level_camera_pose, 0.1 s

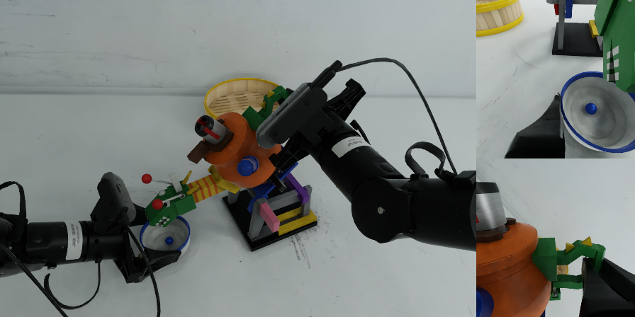R 78 266 418, -35 7 93, 68 -66 31, 14. L -117 473 330, 75 51 42, 49 0 -87, 81. Camera 515, 1 67 74, 100 -1 0
R519567354465507593568434531014 L471618332575551542549500413081

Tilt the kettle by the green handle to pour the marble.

R526570357463508592577448536007 L471618332575551543549501413070
